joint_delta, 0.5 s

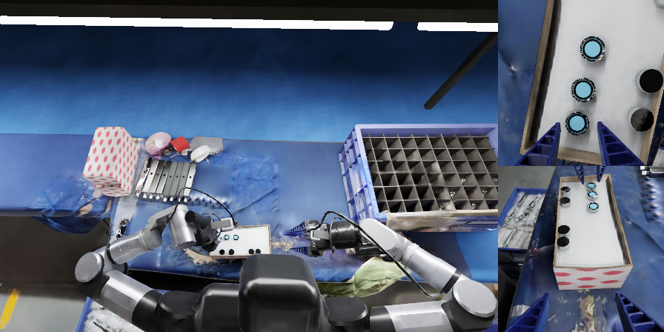R joints -40 -100 46 -128 32 -44 5, 252 -115 164, -3 85 -53, 100 4 0, 59. L joints -38 74 -23 -139 86 84 97, 265 161 101, 8 -33 -94, -97 -26 1, 34. Camera 77 27 1132, 44 2 -90, 3 -100 -1

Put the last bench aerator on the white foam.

R500500500500500500500499 L542603633598644511645517
